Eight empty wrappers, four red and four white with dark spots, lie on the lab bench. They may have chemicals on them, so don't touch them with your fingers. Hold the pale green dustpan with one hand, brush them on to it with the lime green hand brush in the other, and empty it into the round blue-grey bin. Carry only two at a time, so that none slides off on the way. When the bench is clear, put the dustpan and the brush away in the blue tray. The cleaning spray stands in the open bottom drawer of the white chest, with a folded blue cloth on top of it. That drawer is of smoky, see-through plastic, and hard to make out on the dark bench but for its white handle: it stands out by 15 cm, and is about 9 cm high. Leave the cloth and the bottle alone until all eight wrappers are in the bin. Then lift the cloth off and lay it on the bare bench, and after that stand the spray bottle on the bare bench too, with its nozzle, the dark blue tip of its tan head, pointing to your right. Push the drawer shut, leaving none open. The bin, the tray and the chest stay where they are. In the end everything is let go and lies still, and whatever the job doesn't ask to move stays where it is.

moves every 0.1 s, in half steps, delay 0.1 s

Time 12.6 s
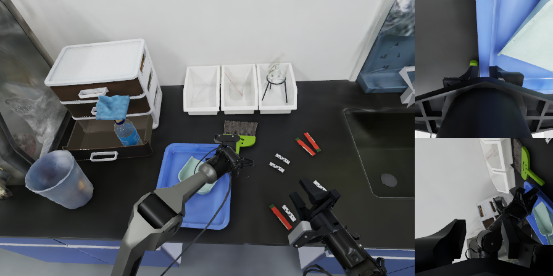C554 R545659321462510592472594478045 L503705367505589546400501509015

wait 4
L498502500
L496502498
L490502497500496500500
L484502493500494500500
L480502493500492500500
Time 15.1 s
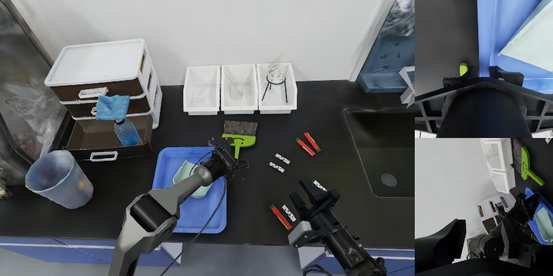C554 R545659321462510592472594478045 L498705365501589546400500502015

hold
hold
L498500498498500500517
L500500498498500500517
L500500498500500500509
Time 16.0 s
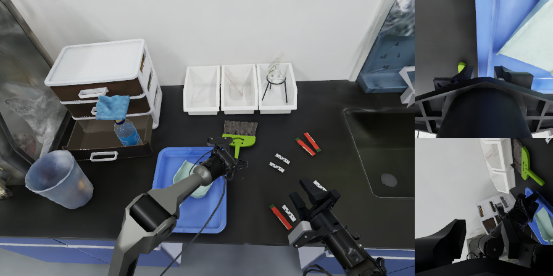C554 R545659321462510592472594478045 L497705365501589546400500501032

L504484500502500496500
L508462501506502494500
L512446505507504491500
L529458516508510493500
L542474525506512496500
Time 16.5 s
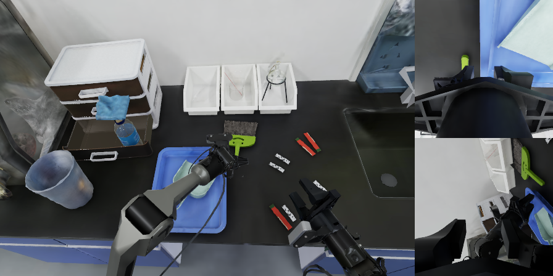C554 R545659321462510592472594478045 L499698366505587549400504503032

L538488524502512498500
L533506520500510500500
L531514516498510500500
L531514516498510500500
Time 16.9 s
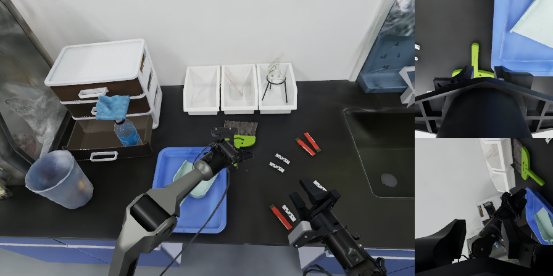C554 R545659321462510592472594478045 L504696370508586550400505507032

L529510514500510500500
L527506512500508500500
L523504509500508500500
L521504509500506498500
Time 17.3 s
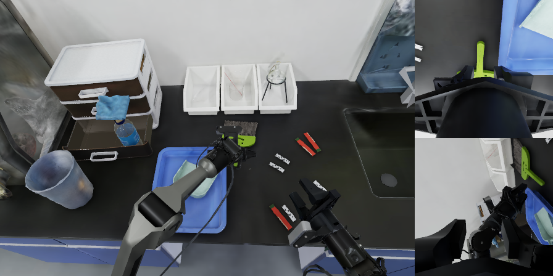C554 R545659321462510592472594478045 L507698372509587549401505510032

L523504509500506498500
L523504511500508498500
L519502509500506498500
L514502505
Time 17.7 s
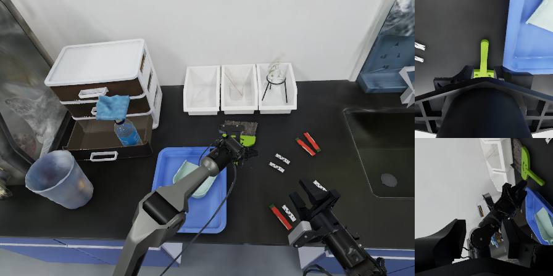C554 R545659321462510592472594478045 L509698373511587548401505513032

L512500501
L510498501
L510498501
L510498501
L508498501
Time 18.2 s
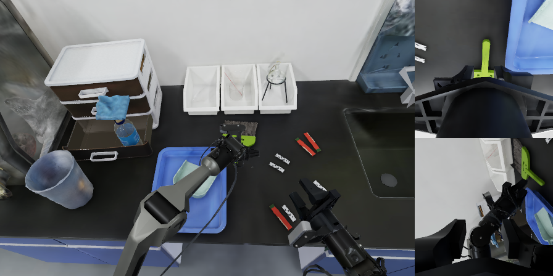C554 R545659321462510592472594478045 L510698373511587548401505513032

L506500502
L504500502
hold
hold
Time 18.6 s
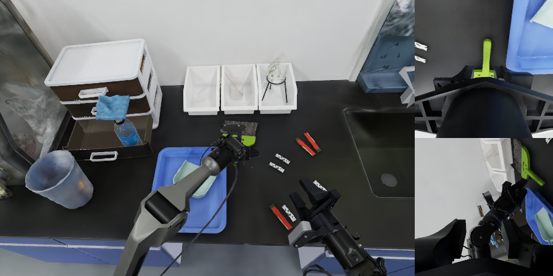C554 R545659321462510592472594478045 L510699374512587548401506514032

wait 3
L502504500
L502510500500502502500
L502516500
L500518498
L502518498498500504500
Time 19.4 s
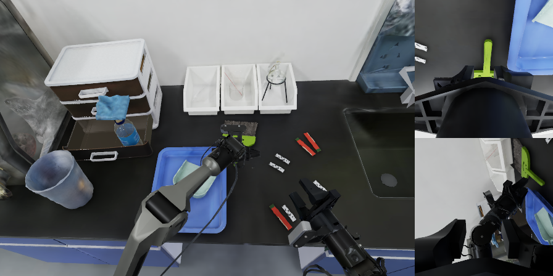C554 R545659321462510592472594478045 L510700374512587548401506514032

L500520496
L500522496
L498520496496500504500
L498522498
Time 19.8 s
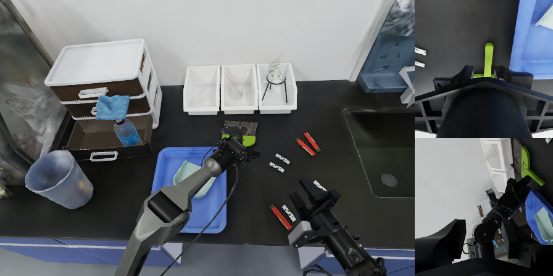C554 R545659321462510592472594478045 L511703374511587547401505515032

L498522498
L498520496496500504500
L500518498
L500514498
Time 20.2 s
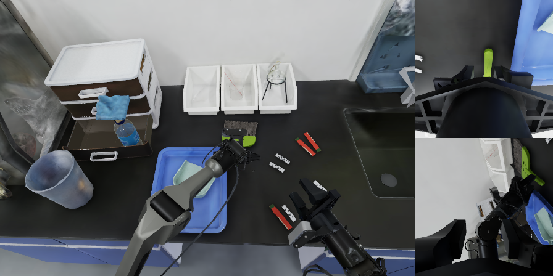C554 R545659321462510592472594478045 L511706374510588546401504515032

L500514496
L502514496498500504500
L502516496
L500520496496500504500
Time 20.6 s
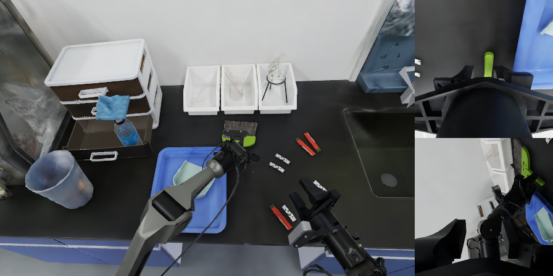C554 R545659321462510592472594478045 L511709373510589545401503515032

L500520496
L498518498
L498522496496498504500
L498528494494498506500
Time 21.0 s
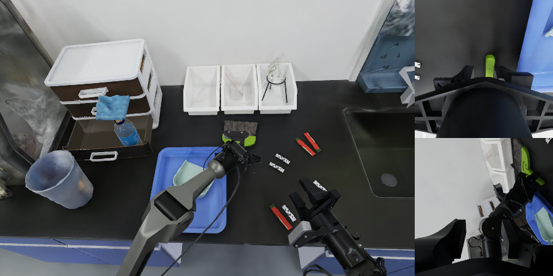C554 R545659321462510592472594478045 L512710374510589545401503515032

L495530492494498506500
L493534490492500507500
L493528490494500506500
L493524492494498506500
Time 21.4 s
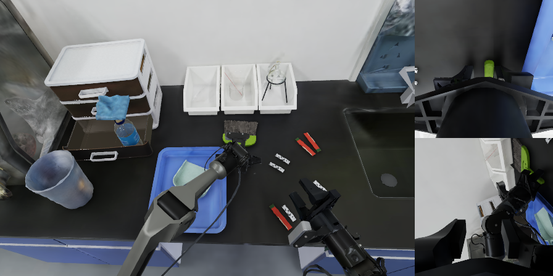C554 R545659321462510592472594478045 L512713374509589544401502515032

L493526492494498506500
L493526490494498506500
L500500500500500500500
hold
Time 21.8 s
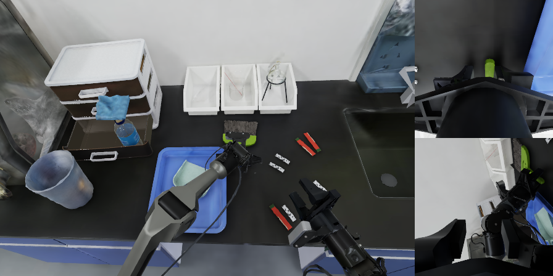C554 R545659321462510592472594478045 L513713375509589545401503515032

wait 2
R500500500500500500510 L498502498500500500468
R500500500500500500510 L498502498500500500468
R500500500500500500505 L498502498498500502483
L496502498498500502487
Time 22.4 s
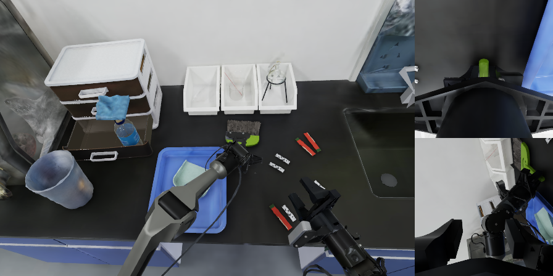C554 R545659321462510592472594478054 L513713375510589545401503516014

L498490498498500502487
L500478498498498502487
L503452492500500500490
L507428488502502496490
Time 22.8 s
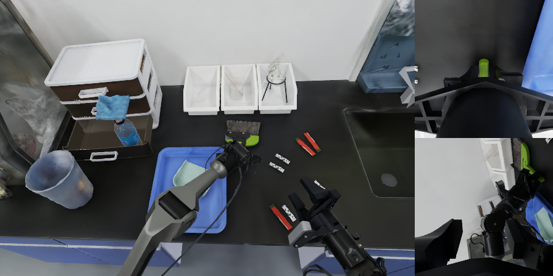C554 R545659321462510592472594478054 L513712374508589544401502515014

R498500502500498498500 L514410475505506492490
R496500502 L518394467507510488490
R494500502 L514418471507508489490
R489500511503494490500 L508434465507510486490
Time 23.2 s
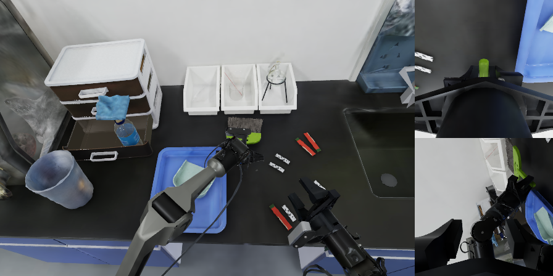C554 R545659321461510592473594478054 L514701371512589544402504518014

R481502519507492482500 L503442458509512483490
R468504530514486471500 L497446454511514481490
R460508539518482463500 L497444456513514479490
R455508543519480459500 L495448456513514479490
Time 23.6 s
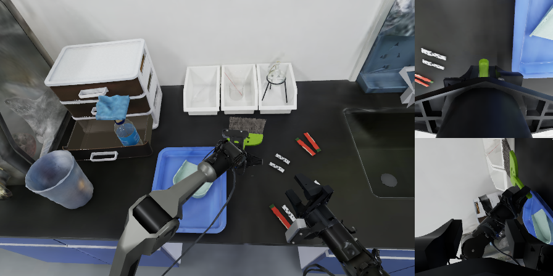C554 R541659325457510590485597483054 L512693362521587545404511524014

R451508543521478457500 L493454456513514479490
R451510541523478456500 L493458458513512479490
R451510541523478456500 L491460460515512479490
R451510541523478456500 L492462462515510479490
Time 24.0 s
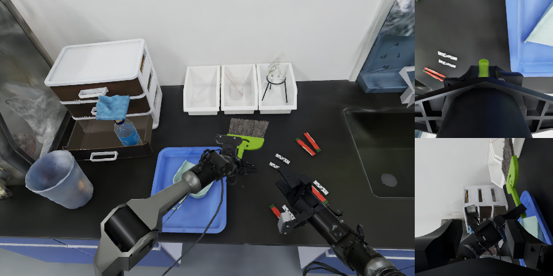C554 R534661332449511586508599492054 L509689354530583547406517531014

R452510539523478458500 L494464462515510479490
R452512535523478458500 L498464464515510477490
R452512529525476460500 L500464464515510477490
R451512521524476462500 L510458467516510475490
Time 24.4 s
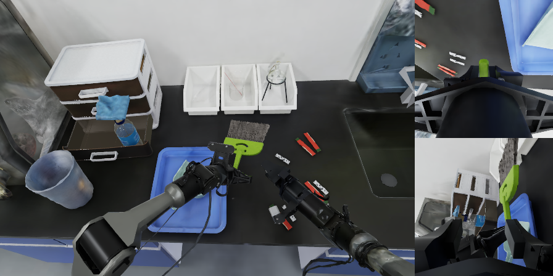C554 R525664339440514579533594509054 L505683345541577549411523539014

R449512515522478466500 L518454469518508473490
R449508517516484475500 L524454476516506475490
R453506519511490483500 L529460484515506477490
R467506518507494488500 L526468494511504481490
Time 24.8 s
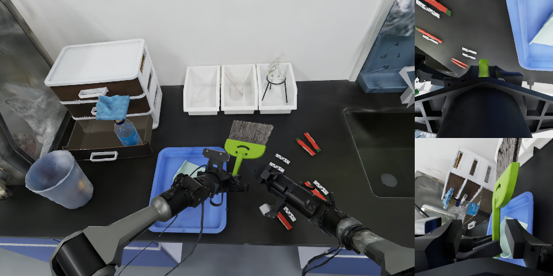C554 R516666342432515572544587523054 L506678339551569552416529545014

R479506521503500492500 L520478503509502487490
R485502523 L516486507505498490490
R489500523 L515490509505498492490
R493498518 L515490509505498492490
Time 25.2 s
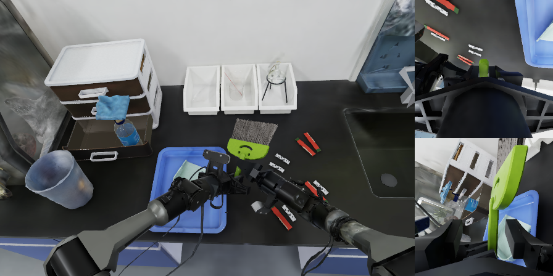C554 R511668345431517571545586524054 L507676338554567552417531547014

R495496516 L515490511505498492490
R497494512 L515488511505498492490
R497494512 L513492509503498492490
R497494514 L509496507
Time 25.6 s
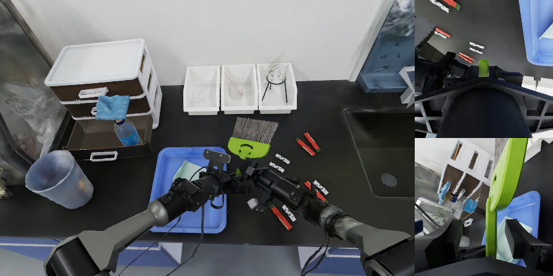C554 R509669347431517571546586524054 L509675338555564553418532547014

R497492514 L506500506
R501492510 L502504504
R504490506 L502504502
R506488502
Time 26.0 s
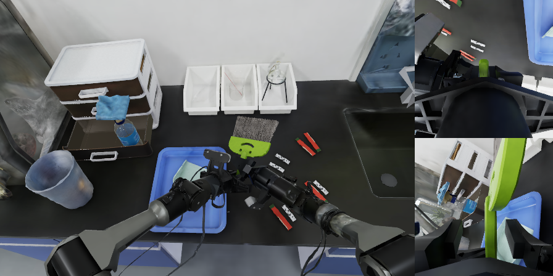C554 R508670348431517571546586523054 L509675339556563554418533547014

R506488502
R506488502
R506488502
R504488502
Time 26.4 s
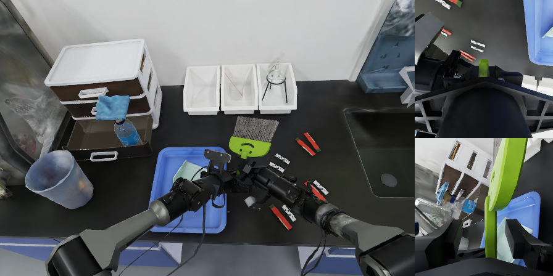C554 R509670348432518571547586523054 L509675339556563554418533547014

R504486500
R502486500
R500490500
R500496500
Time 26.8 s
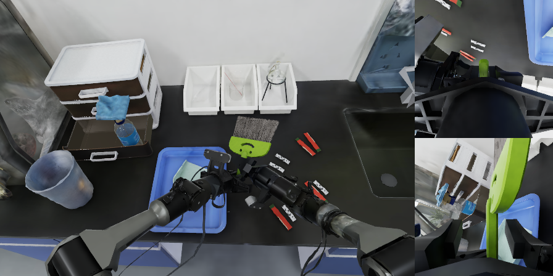C554 R509669348433517572547585523054 L509675339556563554418533547014

hold
hold
R500500500500500500495
R500500500500500500495
R500500500500500500491
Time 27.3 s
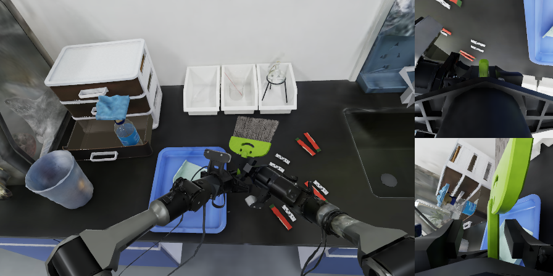C554 R509669348433517572547585523051 L509675339556563554418533547014

R500500500500500500491
R500500500500500500491
R500500500500500500491
R500500500500498502491
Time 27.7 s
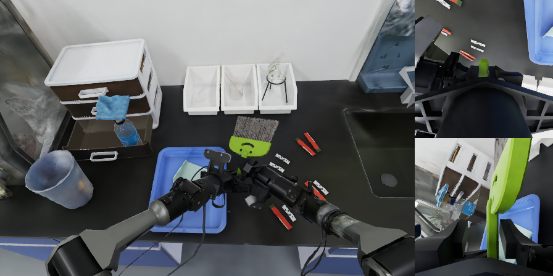C554 R509669349433518572547585523038 L509675339556563554418533547014

R498496498502498502491
R496496498502498502491
R494496496502498502491 L498504498
R496496496502498502491 L496506498
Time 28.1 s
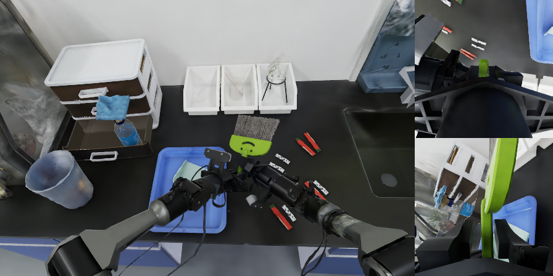C554 R510669349434519573548585522023 L510674339557562554418533547014

R494494496502496502491 L496506498
R492494495502496502491 L496506498
R492492495502496504492 L498508496
R492492495502498504495 L498508496
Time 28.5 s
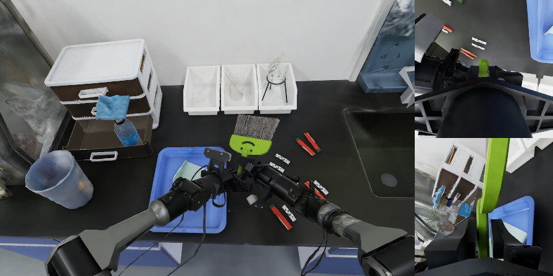C554 R511670350434519573549585522016 L510674339557562554418533547014

R492492495502498504495 L498508498
R492492495502496502505 L498506498
R494492496 L498506498
R494492496 L498506498
R494492496 L498506498
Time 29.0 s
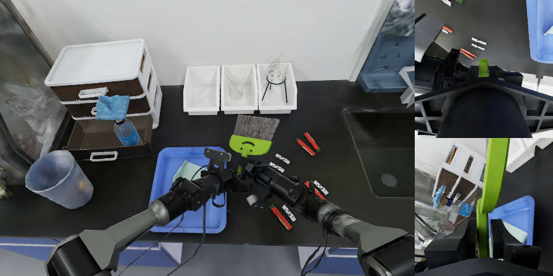C554 R511670349434519573548585522016 L510674339557562554418533547014

R496494498 L498506498
R496494498 L498506500
R496494498 L498506500
R496494498 L498506500
R496494498 L500506500498500502540
R496494498 L500508498498500502540
L500506500498500502533
R519516513496508494500 L500498502500500500513
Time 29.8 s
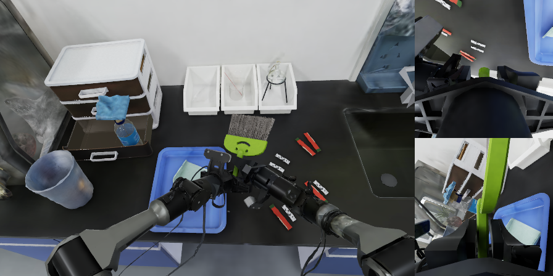C554 R507666347430513570543586527016 L509675339556564553418533547048

R521522513493510492500 L500494502
R519520513493508492500 L502494502
R517518511494508494500 L502494502
R512512507498504496500 L502494502
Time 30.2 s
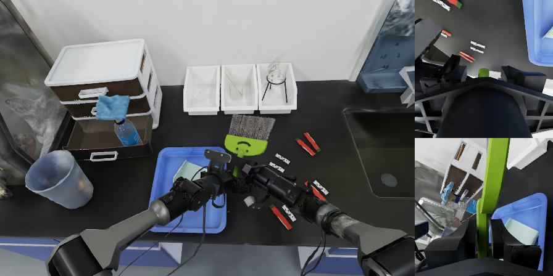C554 R508668348431516571546586524016 L509675339556564553418533547056

R506506504 L500494500
R504502502 L498494498
R502502500498500500500 L491488493
R502504500 L485482487
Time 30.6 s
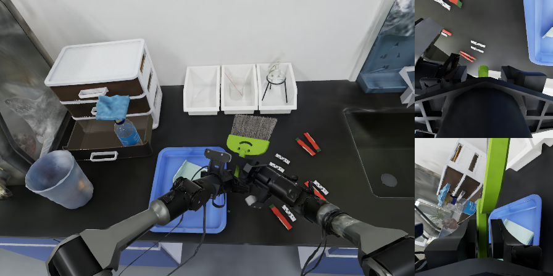C554 R509668348432517571547585524016 L509675339556564553418533547056

R510506497493502509500 L476472477
R516508493489504515500 L468468470
R525512486481506523500 L460468469504498500500
R533510482478508532500 L454470471
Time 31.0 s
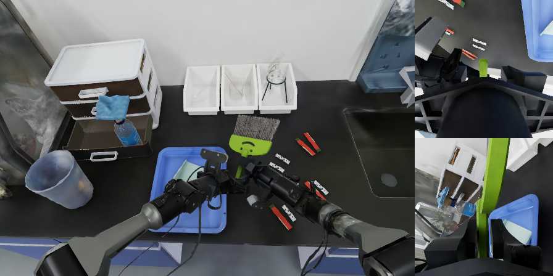C554 R511670348433517572543588518016 L506669335557563554418533548056

R539504479474510538500 L449480479508496499500
R541494477473510542500 L443490486510496501500
R540486475473510546500 L441504494514496503500
R538484473473510546500 L444510500518496503500
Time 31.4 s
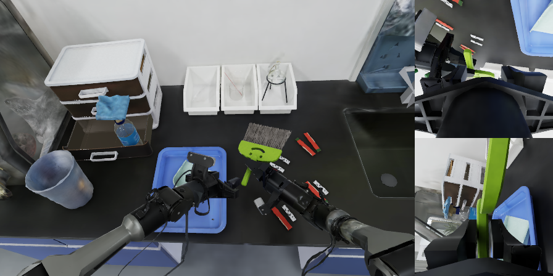C554 R518671346435516575528596503016 L499665332556560557418532547056

R536486470473510544500 L448518505520496505500
R536486470471510544500 L451524509520496505500
R536486470471510544500 L455528511518496505500
R536486472471510544500 L457530511518496503500
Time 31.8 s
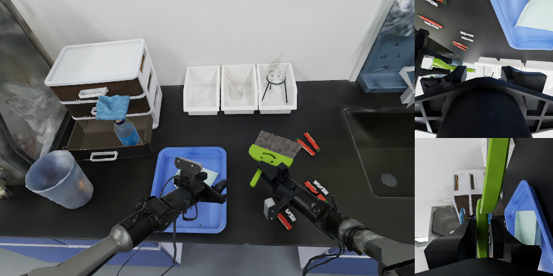C554 R525668342439513578505599487016 L490668333554554564416525548056

R536488472473510544500 L461532511518494503500
R536492472473510544500 L463532510518494503500
R538494471471510544500 L463530512518494505500
R538494473471510546500 L461530513516494503500
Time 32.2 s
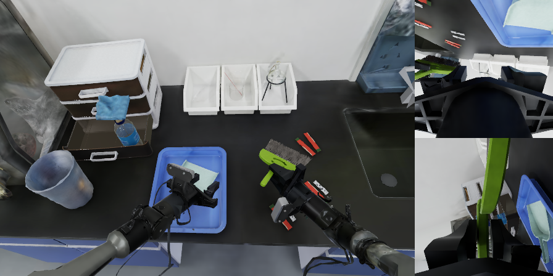C554 R533665337443511581478593471016 L483672334551548571415519548056

R538496473471510546500 L463530512516494503500
R536498474471510544500 L465534510514496505500
R536502474471510544500 L465536510514496505500
R536504476469510544500 L465540510514496507500
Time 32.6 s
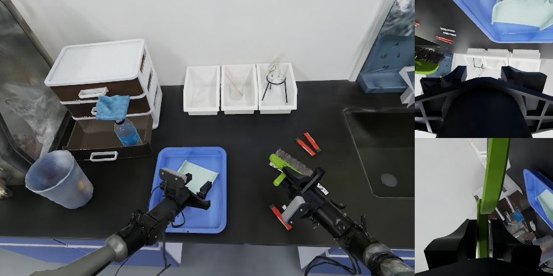C554 R539663334447510584457582463016 L478675336549542576413515547056

R538510475469512544500 L464542508514496507500
R541512477469512544500 L464540508514496507500
R541518477467514544500 L462540506514496505500
R541520479467514544500 L462538506514496505500
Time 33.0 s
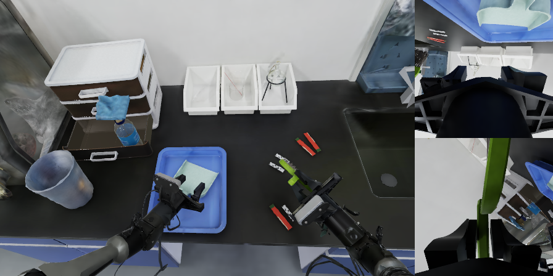C554 R547661330452509587434562457016 L472680338546536581412509546056

R525520486474510532500 L476528504510496505500
R523522488476508528500 L478526501508498505500
R523524488476510526500 L476526502508496505500
R525526488474510528500 L474528502506496506500
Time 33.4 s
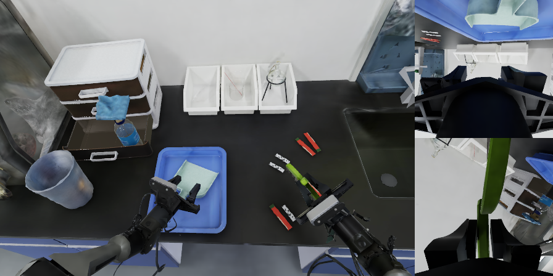C554 R551660328455510589424548456016 L469682339544532584411506545056

R518526493479508521500 L482524499504498504500
R516526495481506519500 L484520499504498504500
R516526495481506517500 L486522497504498504500
R518526493481508519500 L482522497504498504500
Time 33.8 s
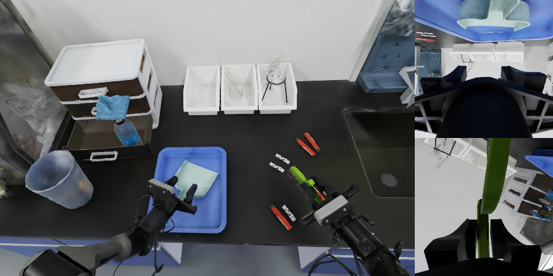C554 R554661326458512590418537457016 L466684339543529586410504544056

R516526493481508519500 L482522497504498504500
R516526495481508517500 L484520497
R516526497483508517500 L486518497504500504500
R512526499485506513500 L490516497
